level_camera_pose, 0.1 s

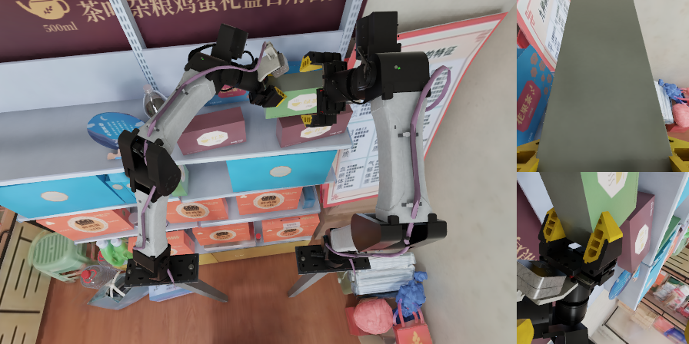R 98 456 441, -56 67 49, 5 62 -78, 94. L 51 554 553, 84 51 18, 16 9 -98, 53. Camera 1093, -2 88 47, 100 2 0
R524614360444567549505562422094 L513638388584551518516509402053

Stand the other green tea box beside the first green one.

L503632383584549524512527404012
